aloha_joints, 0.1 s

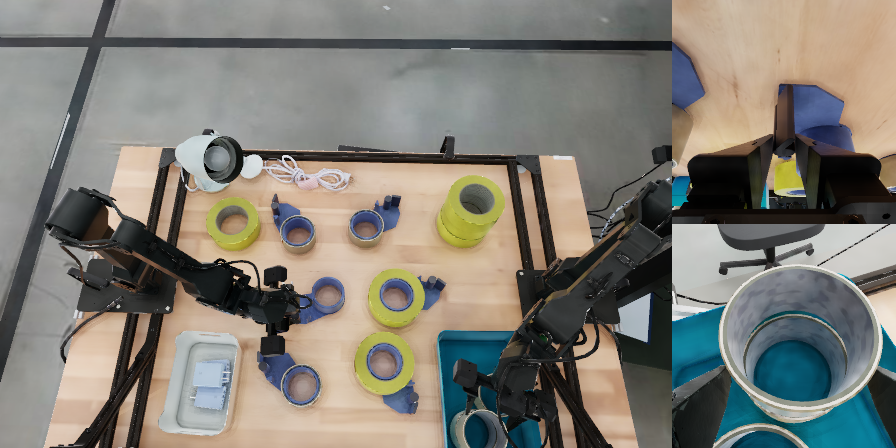R joints 48 75 31 -3 -16 -16, -270 -269 98, -65 25 -71, 35 94 1, 74. L joints -16 92 36 0 -11 -17, -73 116 43, 2 -57 -82, 100 4 -1, 19. Camera -305 20 1040, 42 1 -91, 2 -100 0
[-0.281, 1.612, 0.637, -0.001, -0.186, -0.294, 0.23, 0.844, 1.315, 0.542, -0.061, -0.271, -0.284, 0.93]

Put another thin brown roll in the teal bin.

[-0.281, 1.612, 0.637, -0.001, -0.186, -0.294, 0.00, 0.844, 1.325, 0.530, -0.037, -0.269, -0.283, 0.44]
